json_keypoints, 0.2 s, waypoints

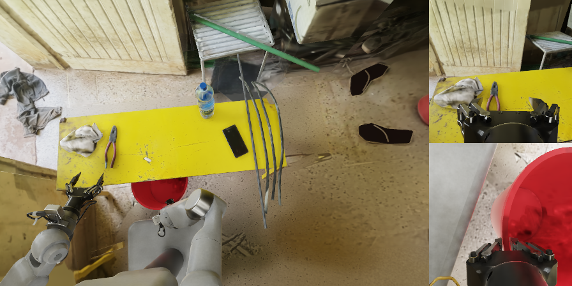R 291 -29 -257, 23 9 -97, 90 36 24, 15. L 419 201 233, 81 -13 -57, -15 -99 1, 88. Camera 235 -262 1199, 25 -3 -97, -11 -99 0
{"right": {"points": [263.8, -39.6, -140.2, 275.1, -35.4, -260.8, 306.6, -22.8, -252.4]}, "left": {"points": [322.2, 216.4, 301.5, 411.4, 147.6, 233.5, 427.4, 254.2, 232.2]}}

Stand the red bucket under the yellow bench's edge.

{"right": {"points": [259.5, -37.0, -147.7, 276.4, -29.8, -266.7, 294.5, -22.7, -262.0]}}
